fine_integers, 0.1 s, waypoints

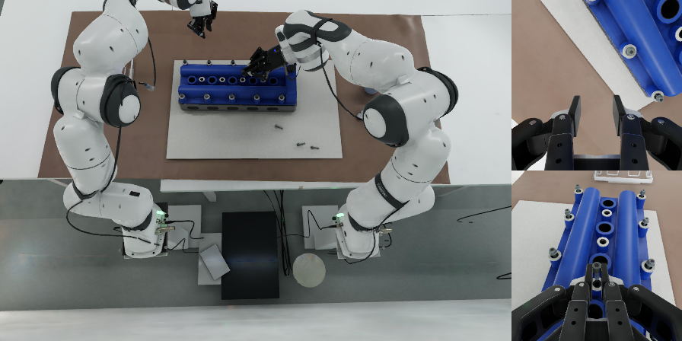R 507 19 147, -10 85 -52, 99 12 1, 12. L 648 170 196, 3 4 -100, -80 60 0, 36. Camera -181 -22 1149, 29 0 -96, 0 -100 0
50749,1930,14718,-14819,-16830,-8420,1212,64795,16960,19628,-13904,27716,296,3636

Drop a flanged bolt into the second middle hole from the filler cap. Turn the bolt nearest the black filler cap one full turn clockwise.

50715,2261,14028,-14802,-16565,-8456,0,65676,17374,19237,-14581,27773,129,3686
